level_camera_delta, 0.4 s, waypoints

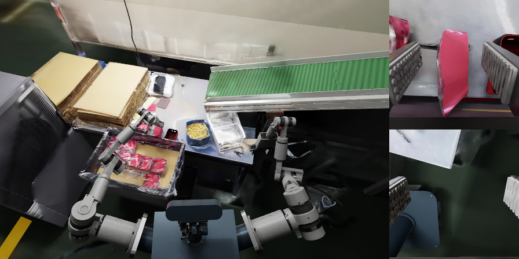R 380 1181 622, -3 100 0, 100 3 4, 81. L -270 1198 845, 7 93 36, 98 1 -20, 57. Camera 1311, -1 83 56, 100 1 0

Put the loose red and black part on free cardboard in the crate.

R500500500500500500500 L584496469497506500501
